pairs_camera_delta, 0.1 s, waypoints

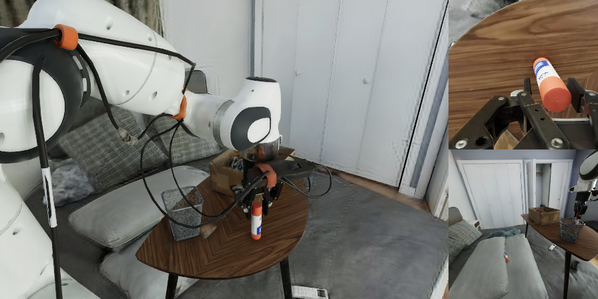R 84 164 755, 2 90 43, -94 17 -30, 45. Camera 564, -3 -89 -45

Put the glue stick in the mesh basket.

position x=-2 y=+4 z=+1 rotation rx=+1.1 ry=+0.0 rz=+0.1 grip=-41
